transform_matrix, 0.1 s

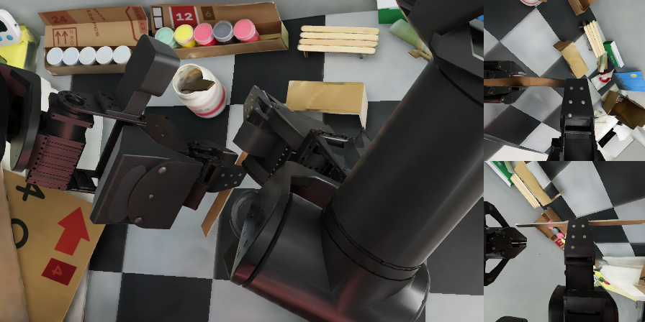R 391 -36 213, 76 45 -47, 9 64 76, 0. L 335 17 151, 5 -58 -81, -76 -55 35, 16. Camera 131 -213 852, 28 28 -92, -1 -96 -29
right matrix: -0.645 0.087 0.759 0.391 0.619 0.643 0.452 -0.036 -0.448 0.761 -0.468 0.213; gripper: 0.000
left matrix: 0.644 -0.763 0.048 0.335 -0.603 -0.546 -0.582 0.017 0.470 0.346 -0.812 0.151; gripper: 0.016

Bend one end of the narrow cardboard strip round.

right matrix: -0.649 0.050 0.759 0.395 0.599 0.649 0.469 -0.033 -0.470 0.759 -0.451 0.208
left matrix: 0.645 -0.762 0.050 0.336 -0.602 -0.548 -0.581 0.017 0.471 0.345 -0.812 0.151; gripper: 0.000
